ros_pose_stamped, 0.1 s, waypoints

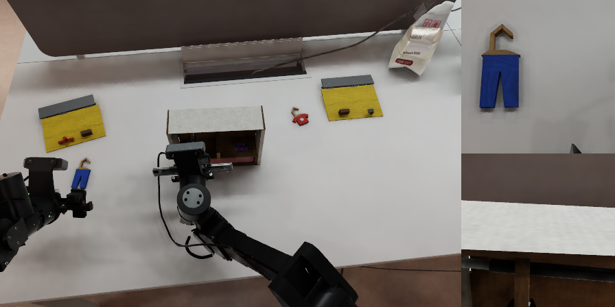R 567 66 112, 100 -1 5, -1 -100 1, 7. L 473 344 72, 67 -11 -74, -14 -99 2, 60. Camera 155 7 756, 50 -3 -87, -8 -100 0
right_pose: {position: {x: 0.5673, y: 0.0661, z: 0.1120}, orientation: {x: 0.688, y: -0.002, z: 0.726, w: 0.006}}
right_gripper: {position: 0.0066}
left_pose: {position: {x: 0.4729, y: 0.3442, z: 0.0723}, orientation: {x: 0.930, y: -0.060, z: 0.360, w: 0.034}}
left_gripper: {position: 0.0597}

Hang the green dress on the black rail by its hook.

right_pose: {position: {x: 0.5671, y: 0.0760, z: 0.1117}, orientation: {x: 0.688, y: -0.002, z: 0.726, w: 0.008}}
right_gripper: {position: 0.0000}
left_pose: {position: {x: 0.4749, y: 0.3562, z: 0.0642}, orientation: {x: 0.940, y: -0.040, z: 0.340, w: 0.010}}
left_gripper: {position: 0.0604}
